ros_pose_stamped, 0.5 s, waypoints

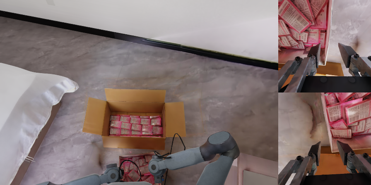R 274 -141 181, 22 -9 -97, 6 100 -7, 36. L 226 129 161, 18 2 -98, -13 99 -1, 38. Camera 79 -37 1525, 48 1 -88, -2 -100 -2
right_pose: {position: {x: 0.2736, y: -0.1411, z: 0.1806}, orientation: {x: 0.026, y: 0.993, z: -0.041, w: 0.112}}
right_gripper: {position: 0.0361}
left_pose: {position: {x: 0.2257, y: 0.1291, z: 0.1606}, orientation: {x: -0.066, y: 0.994, z: 0.002, w: 0.088}}
left_gripper: {position: 0.0379}

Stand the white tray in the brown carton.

right_pose: {position: {x: 0.2478, y: -0.1521, z: 0.1609}, orientation: {x: -0.044, y: 0.995, z: 0.003, w: 0.092}}
right_gripper: {position: 0.0357}
left_pose: {position: {x: 0.2246, y: 0.1271, z: 0.1607}, orientation: {x: -0.046, y: 0.995, z: 0.005, w: 0.093}}
left_gripper: {position: 0.0363}
